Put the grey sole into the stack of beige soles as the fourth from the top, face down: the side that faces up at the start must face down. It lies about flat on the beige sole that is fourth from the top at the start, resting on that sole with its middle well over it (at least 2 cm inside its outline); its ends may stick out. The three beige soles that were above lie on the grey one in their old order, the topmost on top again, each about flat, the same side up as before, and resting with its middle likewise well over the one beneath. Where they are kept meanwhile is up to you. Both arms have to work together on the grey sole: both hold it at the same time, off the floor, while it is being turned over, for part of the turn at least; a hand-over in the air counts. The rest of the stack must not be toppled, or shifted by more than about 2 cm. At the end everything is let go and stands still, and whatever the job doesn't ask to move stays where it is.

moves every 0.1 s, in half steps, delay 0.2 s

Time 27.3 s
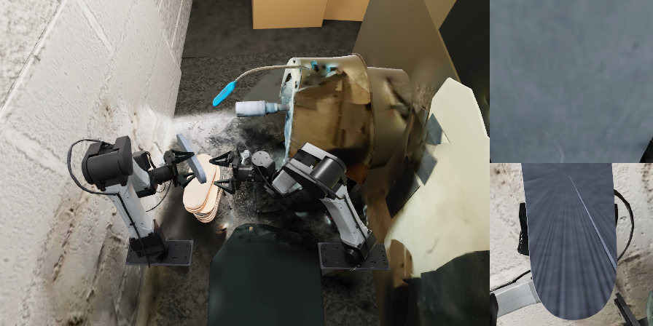C561 R464715361401511513506592461098 L448720374589516543497408540087

hold
L500504500
L500504500
L500504500
hold
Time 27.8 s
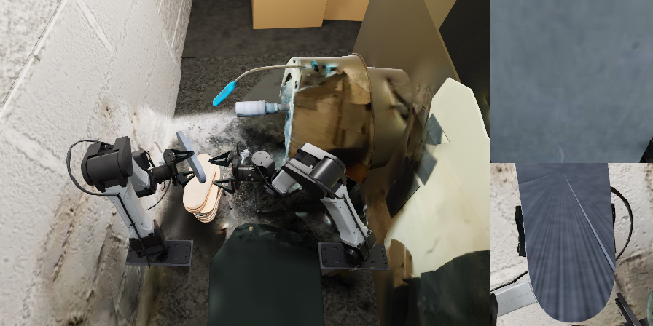C561 R464715361401511512505592461098 L449719374589515543497408538087

hold
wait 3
R478504491506500504500
R457504484512500505500
R457504482512500505500
R455500482508498504500
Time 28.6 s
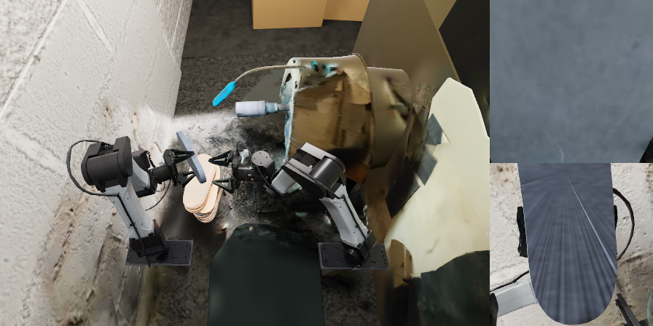C561 R462716362401509512504593464098 L449720374589515543497408539087

R458494492506500504500
R462494502
R470502507
R476510505498502498500
R478514507
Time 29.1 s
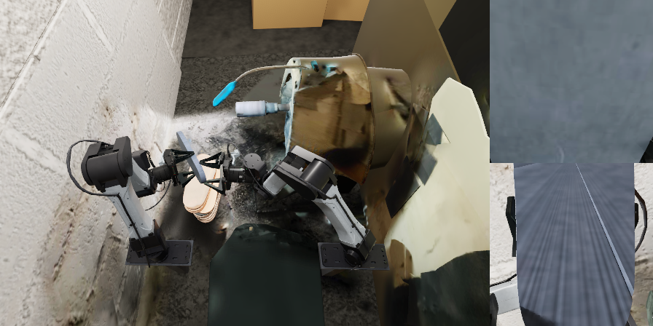C561 R455714361401505511501595468098 L448720374589515543497408539087

R480516507498500498500
R486514503
R488514505
R490512504
R488510507
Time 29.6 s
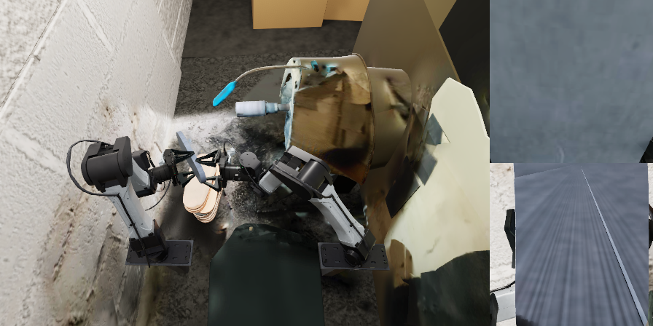C561 R452715363401504511500595469098 L448720374589516543497408539087

R492512500
R494514496
R496514494496502496460
R496514494496502496460
R496500496500502500471
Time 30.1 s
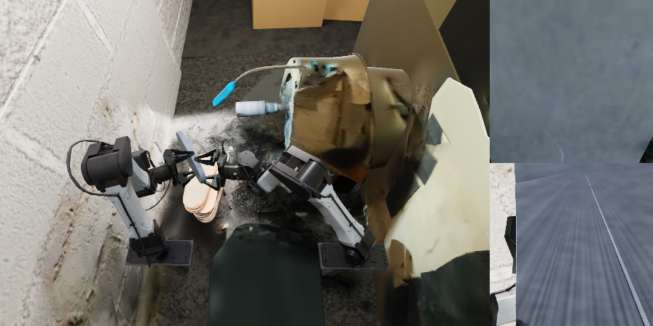C561 R451716363401505510502595468080 L449719374589515542497408539087

R498498498500502500473
R498498500500502500473
R498498502500504500473
hold
R500498504
R500498504
R500498504
R500498504
R500498504
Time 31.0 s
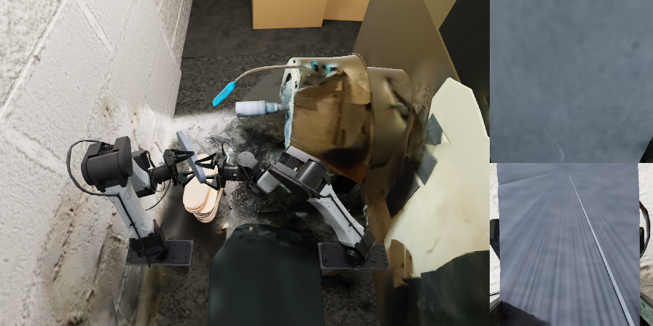C561 R451717363401505510502595468078 L449720374589515543498408538087

hold
hold
hold
R502498502
R502498502
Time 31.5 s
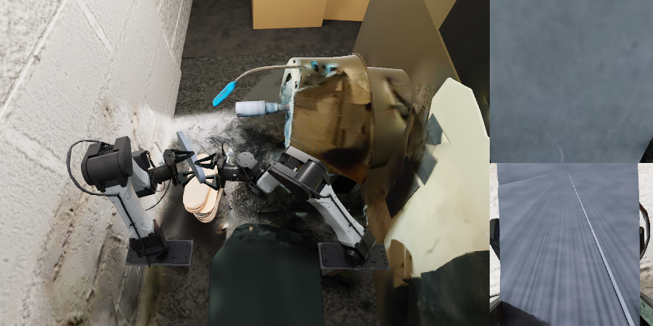C561 R451717364401505511502595468078 L448720374589516543498408539087

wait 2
L507516476490506496514
L514532449480512495512
L515534445480512495511
R498492492502494502490 L488518459494506504500
R496480496504494506490 L461502472509500512500
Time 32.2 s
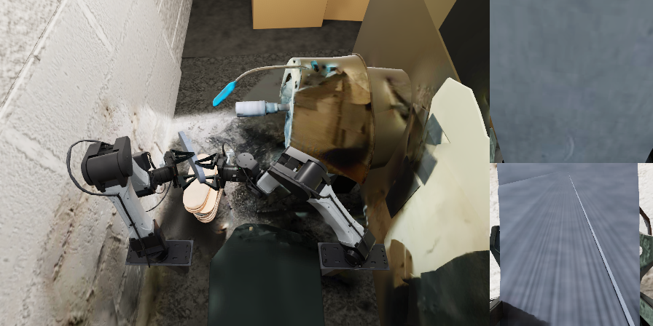C561 R451720363401509513504594466078 L449723371590518540499410543098

R506502500512498491490 L451516478515500527500
R516528503515500475490 L453538478516502539500
R532548499518502459490 L467568470510506548500
R548560492516504447490 L470584465509506554500
R540546490510502457490 L479568471504504540500
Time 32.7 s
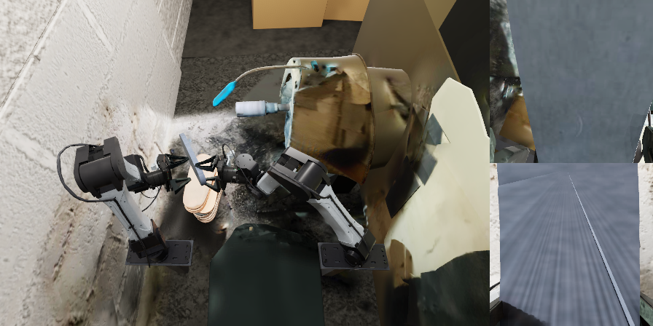C561 R452722363402515514510595471078 L441727370585529543513408536098

R539546488510502455490 L479574471502504540500
R543552488510502453490 L477580469504502544500
R543552484508500458490 L479570471502502538500
R543552482508500456490 L479574469500500538500
R543552480508500454490 L475576471500500540500
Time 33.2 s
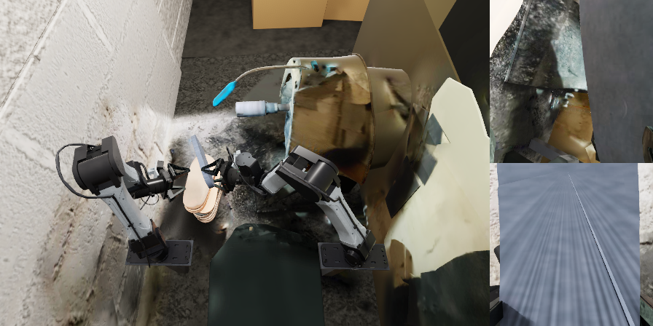C561 R460729363410537522533592479078 L437742364575550542538414534098

R541550478506500456490 L477574469500500536500
R545554480508502452490 L481576479493500528500
R545562476509502446490 L482576495491502522500
R545566470509502446490 L479572527493502516500
R543564470507500446490 L474564551494502510500
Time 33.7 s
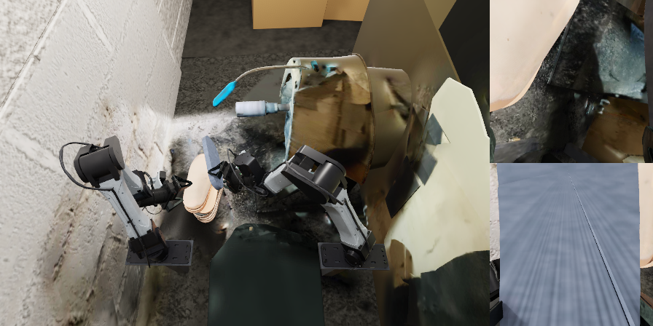C561 R466735365421553529551585484078 L434755359567563540550423539098

R539556474506500452490 L477550563496502508500
R535548480506502456490 L479540567500502504494
R529540485506502460490 L483536561498502502494
R523536487506502462490 L483536561500502502500
R517530487505500468490 L490530545
